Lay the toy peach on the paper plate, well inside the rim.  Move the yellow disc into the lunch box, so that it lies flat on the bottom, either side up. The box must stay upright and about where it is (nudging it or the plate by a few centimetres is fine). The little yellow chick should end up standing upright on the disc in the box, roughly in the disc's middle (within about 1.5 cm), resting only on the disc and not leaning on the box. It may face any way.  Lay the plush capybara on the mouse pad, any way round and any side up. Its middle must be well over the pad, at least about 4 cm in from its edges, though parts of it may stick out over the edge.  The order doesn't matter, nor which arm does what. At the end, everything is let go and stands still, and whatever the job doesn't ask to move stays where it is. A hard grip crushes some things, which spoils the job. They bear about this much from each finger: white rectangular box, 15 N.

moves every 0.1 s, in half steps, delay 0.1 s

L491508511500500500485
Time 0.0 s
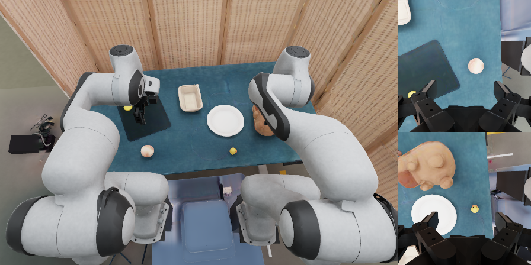C561 R572701380498600500496500400085e569618261 L445703380499600498499498400085e444618263

L483518522500500500485
L469532541500498500486
L454548555
L442562566
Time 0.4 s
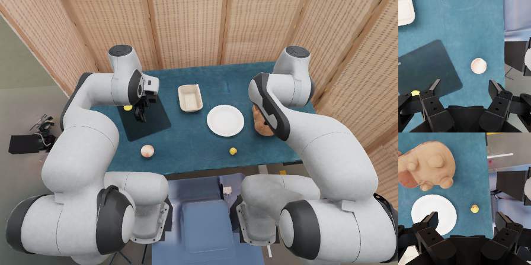C561 R572701380498600500496500400085e569618261 L444704383500600500500500400070e443617265

L436570571494498501500
L435570575494496503500
L435566577494496503500
L435564579494496503500
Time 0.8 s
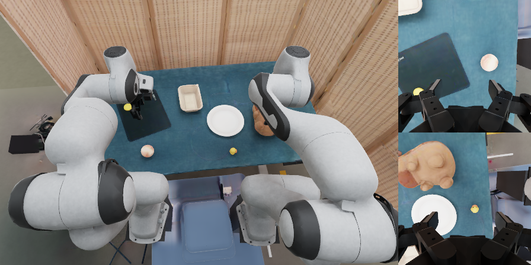C561 R572701380498600500496500400085e569618261 L437712392501600501502501400070e443613277

L435562579496498504500
L433562577496498504500
L433564577496498504500
L433564575496496504500
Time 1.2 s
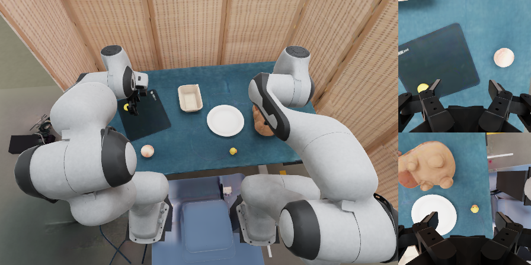C561 R572701380498600500496500400085e569618261 L430719402501600501506501400070e442610292

L435566577496496504500
L435566577496496504500
L437568577
L439568578496498502500
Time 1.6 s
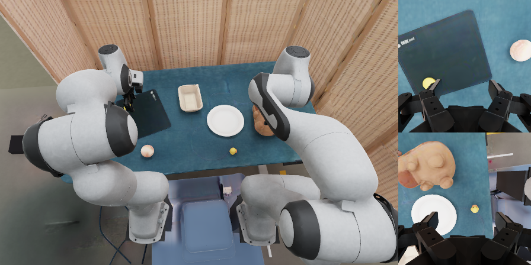C561 R572701380498600500496500400085e569618261 L422727411500600500509500400070e441610307

L439568578498496500500
L443570578
L443570576498494498500
L445572576498494498500
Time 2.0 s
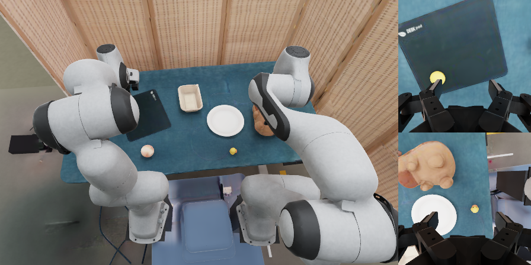C561 R572701380498600500496500400085e569618261 L414735421498600500511500401070e439613321

L445574576498494498500
L447576577
L450576571498496498500
L461562556
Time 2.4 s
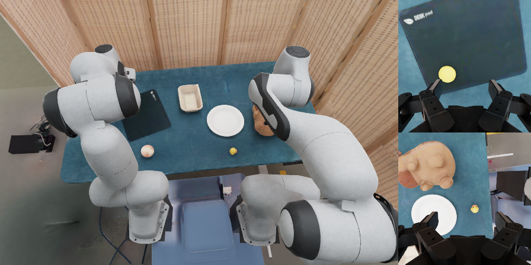C561 R572701380498600500496500400085e569618261 L406743430498600500514500401070e437617334

L466558549
L473550541
L476546536500498496500
L478542532
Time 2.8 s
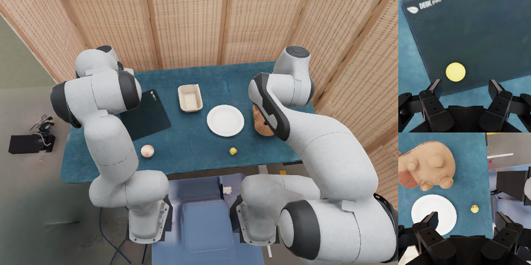C561 R572701380498600500496500400085e569618261 L402750436498600499515499401070e436622343

L483536526
L487534523
L492534521
L492534517
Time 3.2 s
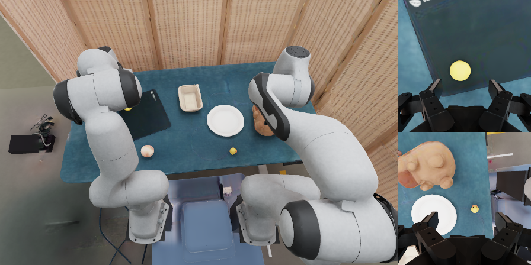C561 R572701380498600500496500400085e569618261 L400753438498600498516499401070e435625347

L494534517
L492536515
L494532515
L494526513
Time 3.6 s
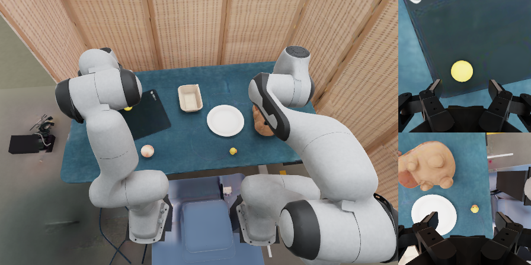C561 R572701380498600500496500400085e569618261 L399756439498600498516499401070e434626349

L497520512
L499516512
L499514512
L499514510
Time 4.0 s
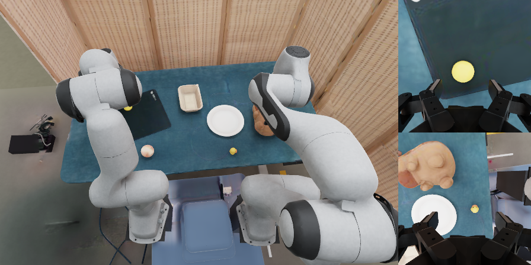C561 R572701380498600500496500400085e569618261 L399757440499600499516499401070e434627350

L497512506
L500508504
hold
hold
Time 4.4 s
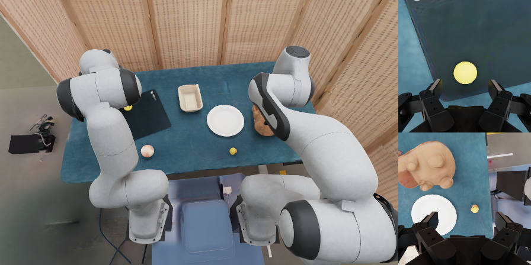C561 R572701380498600500496500400085e569618261 L398759441500600499516499401070e433629351

L502496498
L500496498
L500496496
L500496496
L500496496
L500496496
L500496496
L500496496
L500510496
L500524496
L502540496
L502554496
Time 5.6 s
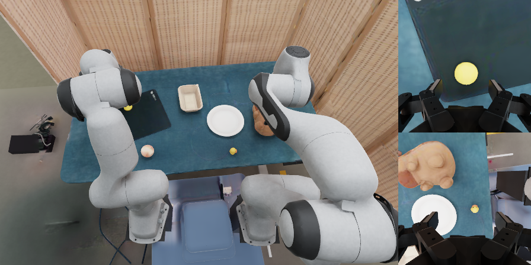C561 R572701380498600500496500400085e569618261 L399760441500600499516499401070e433629352

L502560496
L502550496
L502544498
L502536500
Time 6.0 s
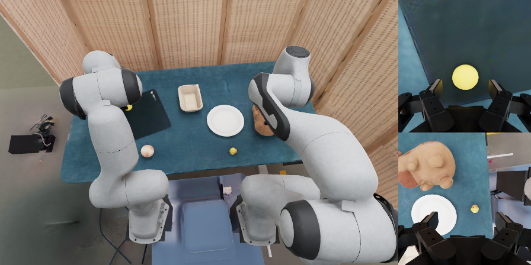C561 R572701380498600500496500400085e569618261 L399766441500600499516499401070e433631354

L502532500
L500526500
L500528500
L500528502
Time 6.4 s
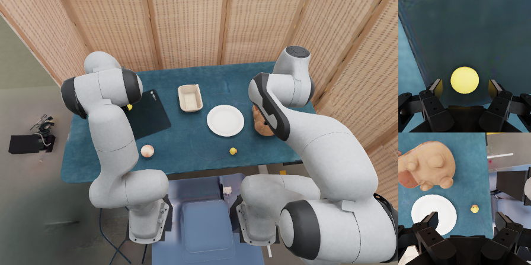C561 R572701380498600500496500400085e569618261 L399769440500600499516499401070e433633356

L502532502
L502530502
L502524502
L500518502
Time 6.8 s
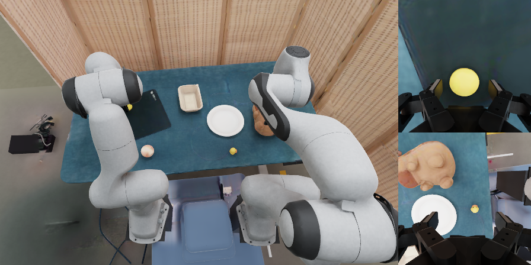C561 R572701380498600500496500400085e569618261 L399771440500600499516499401070e432634357

L500514504
L500512504
L500512504
L500512504
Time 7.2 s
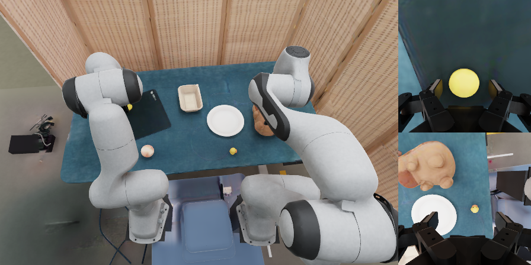C561 R572701380498600500496500400085e569618261 L399772440500600499516499401070e432634357

L500510504
L500506504
L500502504
L500498504
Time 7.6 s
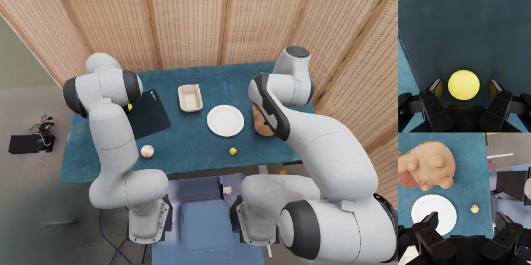C561 R572701380498600500496500400085e569618261 L399773440500600499516499401070e432635358

L500496504
hold
hold
hold
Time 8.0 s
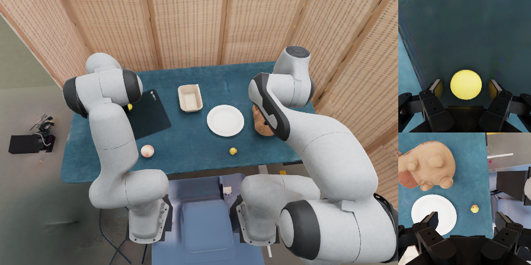C561 R572701380498600500496500400085e569618261 L399773441500600499516499401070e432635358

hold
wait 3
L500500496500500500460
L500500496500500500460
L500500496500500500460
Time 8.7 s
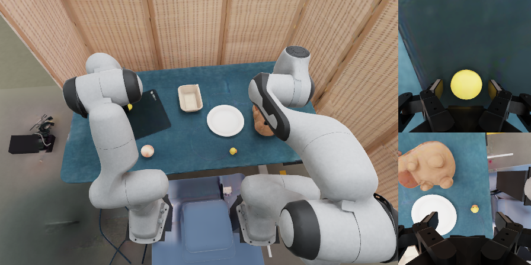C561 R572701380498600500496500400085e569618261 L399773441500600499516499401061e432635358

L500500496500500500460
L500500496500500500460
L500500496500500500460
L500500496500500500460
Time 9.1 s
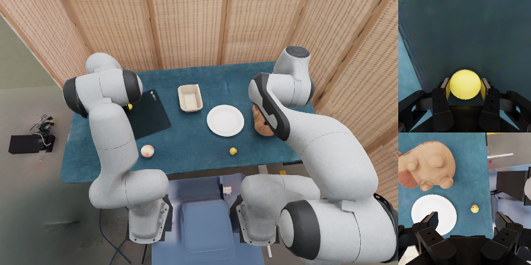C561 R572701380498600500496500400085e569618261 L399773441500600499516499401045e432635358

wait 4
L500488496
L500474496
L506454497
L512432497
L534420500
L554414502
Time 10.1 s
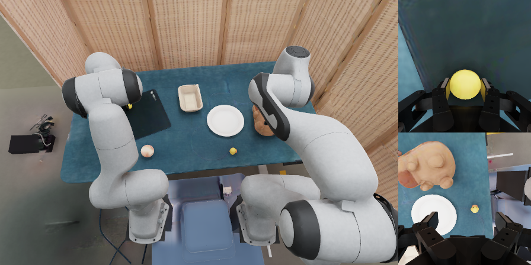C561 R572701380498600500496500400085e569618261 L399770441500600499516499401045e432634357

L574422502
L587434500
L591448496
L591456494
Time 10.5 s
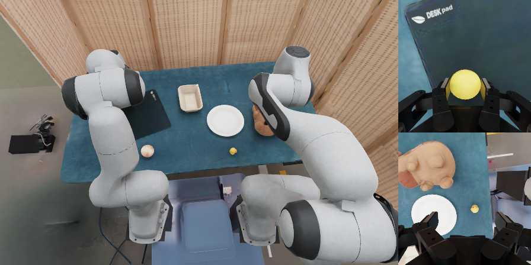C561 R572701380498600500496500400085e569618261 L409761444502600500515500401045e436629352

L587460494497498506490
L585462495497498506490
L583462497499498506490
L583462497499498508490
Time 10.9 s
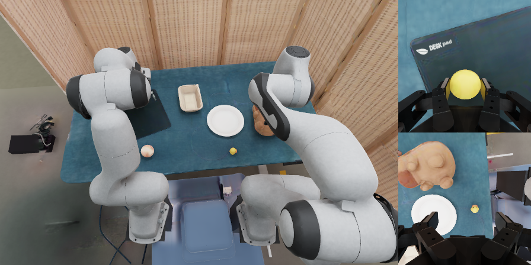C561 R572701380498600500496500400085e569618261 L424758445503600500515499401045e441627350

L581464497499498508490
L583466497499498508490
L583466497499498508490
L581468499499498508490
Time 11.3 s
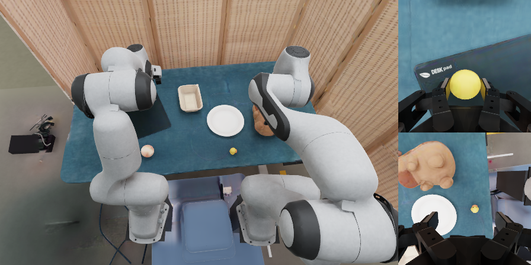C561 R572701380498600500496500400085e569618261 L438755446503600500515499401045e445626349

L581468499499498508490
L580468503499498508490
L580466505499498508490
L579466511499498508490
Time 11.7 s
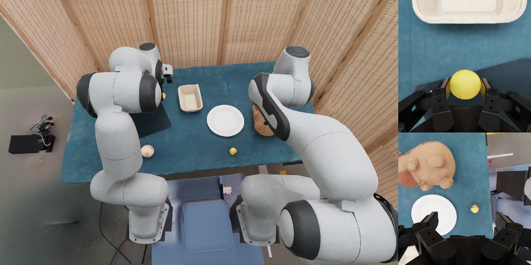C561 R572701380498600500496500400085e569618261 L452754446503600499515499401045e449625348

L579468513501496508490
L579470515501496508490
L581474517501498508490
L581476517501498508490
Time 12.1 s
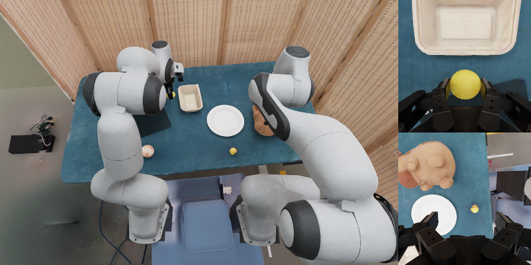C561 R572701380498600500496500400085e569618261 L465751447503600499515499401045e452625348

L580482521501498508490
L574488522501498508490
L554494522501498510490
L544502523501498510490
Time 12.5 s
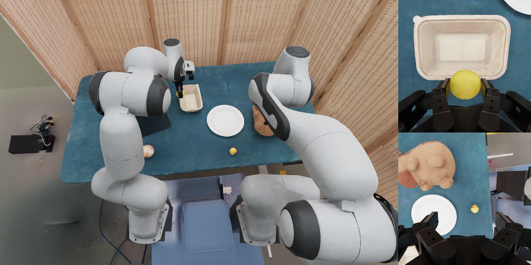C561 R572701380498600500496500400085e569618261 L478749447504600499514499401045e456626347

L536506524501496510490
L532508524501496508490
L530506523501496508490
L524504523501498508490
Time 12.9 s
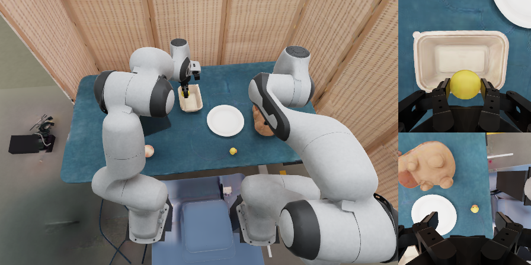C561 R572701380498600500496500400085e569618261 L485750448503600499515499401045e458627348

L518506522501498508490
L512508521501498510490
L510510519501496510490
L510512519501496510490
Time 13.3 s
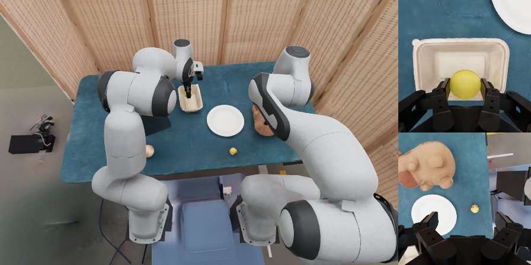C561 R572701380498600500496500400085e569618261 L488751448504600499515498401045e459628350

L510512519501498508490
L508508521501498508490
L504502521503498508490
L502500520503498508490
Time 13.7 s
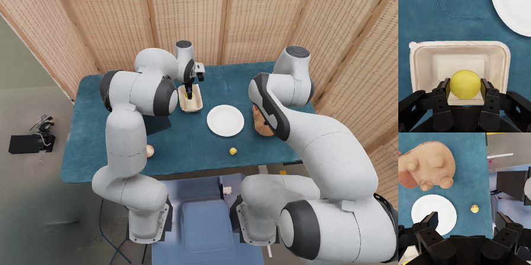C561 R572701380498600500496500400085e569618261 L489753448503600498515498401045e460629351

L500496518503498508490
L500496518503498508490
L500496518503498508490
L502498516503498506490
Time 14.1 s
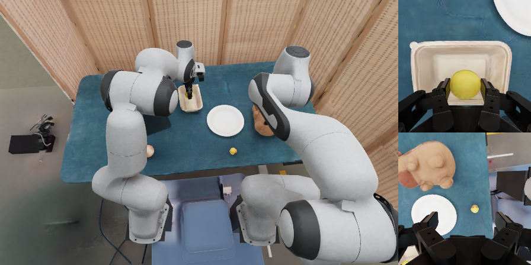C561 R572701380498600500496500400085e569618261 L489753449502600499515498401045e460630351

L501500510
L499502506
L496502502
L496500500
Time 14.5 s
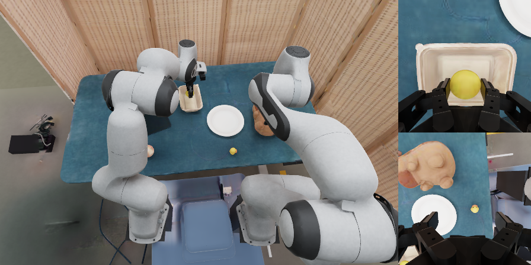C561 R572701380498600500496500400085e569618261 L490753451500600500516500401045e461631352

L496498500
L496498500
hold
hold
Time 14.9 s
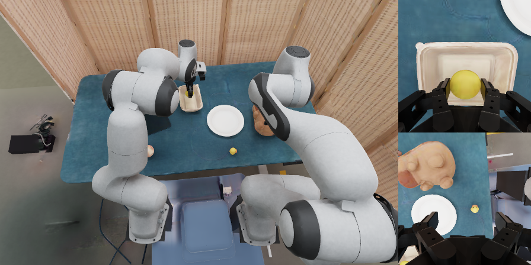C561 R572701380498600500496500400085e569618261 L489753451500600500516500401045e461631352

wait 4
L500510498
L500522498
L502544498
L502564498
L504558500
L504560502
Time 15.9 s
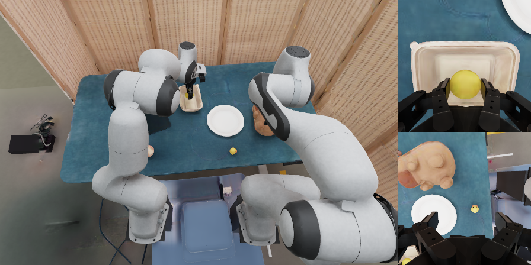C561 R572701380498600500496500400085e569618261 L489758450499600498516499401045e461632354

L504554504
L504548504
L503534506
L503530506
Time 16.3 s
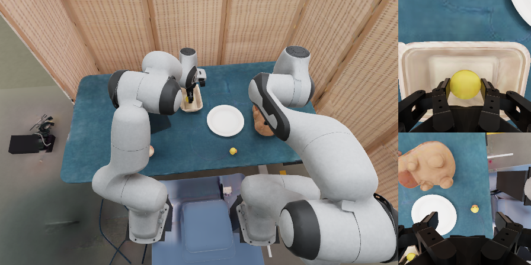C561 R572701380498600500496500400085e569618261 L489765450499600498515498401045e463635357

L505526507
L505524509
L505522509
L505522509
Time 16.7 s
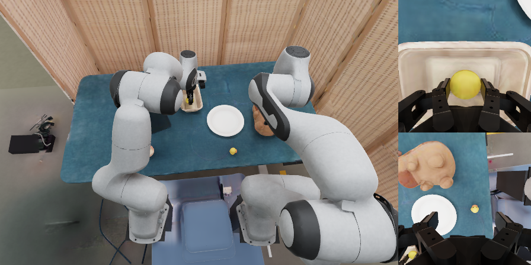C561 R572701380498600500496500400085e569618261 L489768449499600498515498401045e463637358

L505524509
L505526509
L505522509
L505518509
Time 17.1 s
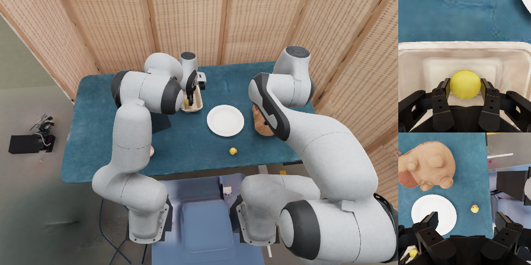C561 R572701380498600500496500400085e569618261 L489770449499600498515498401045e463638359

L505512511
L505508511
L505506509
L503504506
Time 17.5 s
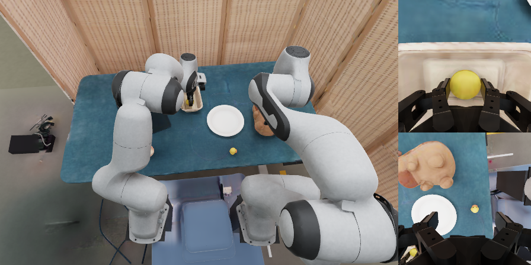C561 R572701380498600500496500400085e569618261 L489772450499600499515499401045e464639359

L504502502
hold
hold
hold
